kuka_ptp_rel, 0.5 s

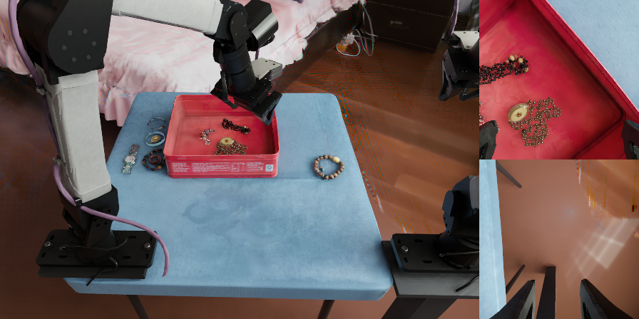R joints -10 67 63 -66 -3 -10, 243 -345 193, 32 0 -95, -1 -100 0, 33. L joints -43 102 76 -45 0 -3, 294 42 116, 24 -21 -95, -64 -77 1, 89. Camera -314 47 557, 72 3 -70, 2 -100 -1

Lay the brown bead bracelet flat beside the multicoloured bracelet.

L: PTP_REL {A1 -10.90, A2 8.65, A3 11.46, A4 -3.77, A5 -4.11, A6 -11.25}
L: GRIP(89.4)
